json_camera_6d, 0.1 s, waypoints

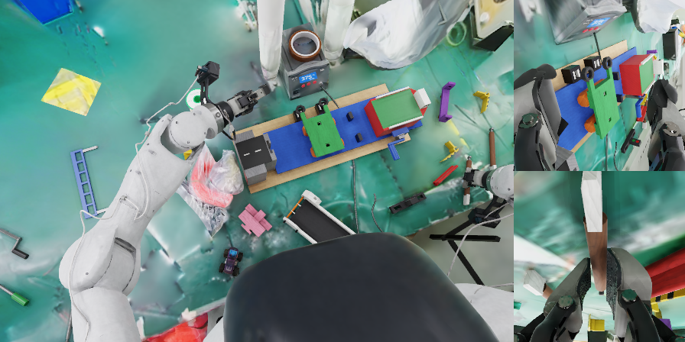R 622 24 1047, 6 -1 100, -98 -21 6, 12. L 0 -196 925, 67 -48 57, 56 -19 -81, 70. Camera 1044, 0 -22 -98
{"right": {"position": [0.622, 0.024, 1.047], "rotation": [-0.213, 0.977, 0.021, -0.975, -0.214, 0.058], "gripper": 0.012}, "left": {"position": [0.000, -0.196, 0.925], "rotation": [-0.491, -0.859, -0.145, 0.562, -0.185, -0.806], "gripper": 0.070}}

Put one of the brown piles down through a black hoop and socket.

{"right": {"position": [0.621, 0.020, 1.026], "rotation": [-0.218, 0.976, 0.018, -0.974, -0.219, 0.063], "gripper": 0.000}, "left": {"position": [0.000, -0.195, 0.926], "rotation": [-0.492, -0.859, -0.144, 0.562, -0.187, -0.806], "gripper": 0.070}}
